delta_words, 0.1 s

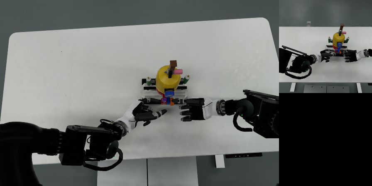R 117 860 240, -92 -9 38, -5 99 12, 28, tips -42 125 188, -45 173 205, -49 122 152, -69 128 142, -89 134 133. L 72 829 215, 93 -4 37, -25 66 71, 59, tips 37 84 198, 40 174 210, 44 111 155, 66 115 148, 87 119 142. Camera 959, 0 95 30, 100 0 0

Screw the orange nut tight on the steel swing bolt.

R right 1 down 1 away 1 tipnear 8 tipright 1 close 15m500500500r500500500l500500500 L right 0 open 4t500501500i500499500
